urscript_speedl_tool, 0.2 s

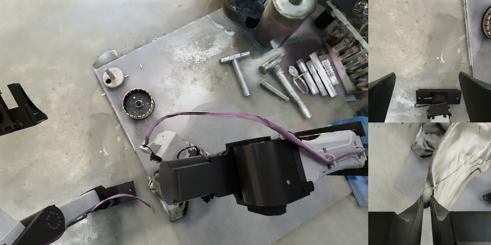R 21 455 -68, -41 90 -15, 46 35 81, 9. L -423 475 95, -13 89 43, 96 0 29, 87. Camera 784, 0 98 18, 100 0 0

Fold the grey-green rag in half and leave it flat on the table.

speedl(in_tool([-0.023, -0.087, 0.064, -0.11, -0.02, -0.03]), a=5) # right
rq_move(255) # right
speedl(in_tool([0.000, 0.000, 0.000, 0.00, 0.00, 0.00]), a=5) # left
rq_move(0) # left
